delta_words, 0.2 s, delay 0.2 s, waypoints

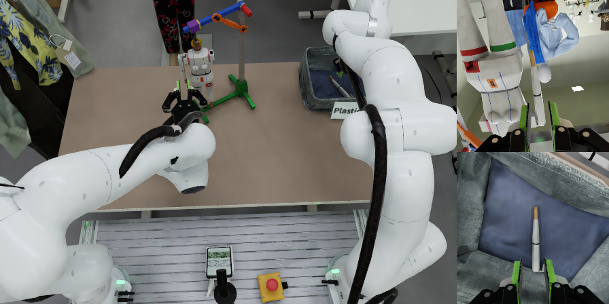R 407 989 825, 0 100 0, 87 0 49, 30. L -145 849 661, -12 0 99, -99 -1 -12, 25. Camera 1093, -1 89 45, 100 1 0

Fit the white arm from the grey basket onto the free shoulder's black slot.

R right 10 down 4 away 1 tipnear 1 cw 1 tipright 1 open 1 L near 1 tipaway 0 open 1
